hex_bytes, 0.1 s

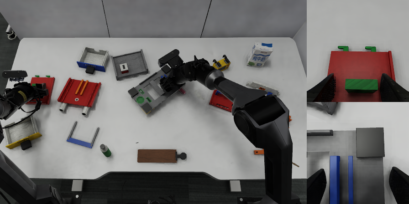R 64 804 481, -31 87 38, 78 0 63, 75. L -451 806 450, 1 70 72, 100 -1 -1, 51. Camera 840, 0 90 43, 100 0 0

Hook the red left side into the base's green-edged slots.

8008008007F77FD801AB080A8027FE8087FC80BE9D
